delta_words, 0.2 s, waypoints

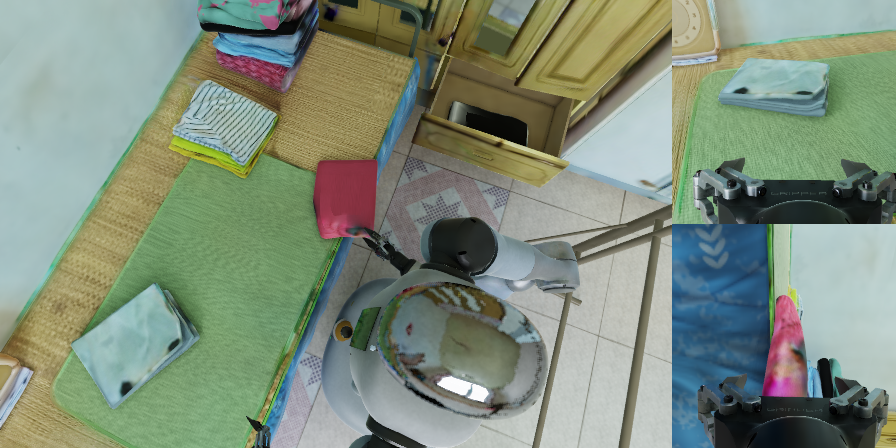R 91 1211 355, -76 4 65, -3 -100 3, 95. L -255 1054 -205, -66 58 48, 60 2 80, 103. Camera 1233, 0 95 30, 100 0 0

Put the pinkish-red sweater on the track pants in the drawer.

R left 10 away 10 tipaway 0 close 1
